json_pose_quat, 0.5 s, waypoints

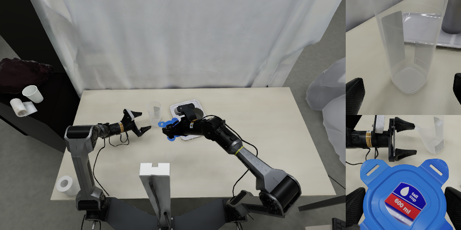R 272 -29 290, 39 60 -70, 50 -78 -38, 88. L 430 138 79, 52 -77 -38, -83 -56 0, 98. Camera -119 -32 990, 54 1 -84, 1 -100 0
{"right": {"position": [0.272, -0.029, 0.290], "rotation": [0.272, -0.902, -0.196, -0.273], "gripper": 0.088}, "left": {"position": [0.430, 0.138, 0.079], "rotation": [0.262, 0.734, -0.390, 0.491], "gripper": 0.098}}

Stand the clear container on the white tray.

{"right": {"position": [0.272, -0.029, 0.289], "rotation": [0.271, -0.902, -0.196, -0.273], "gripper": 0.077}, "left": {"position": [0.458, 0.092, 0.037], "rotation": [0.279, 0.718, -0.406, 0.491], "gripper": 0.099}}
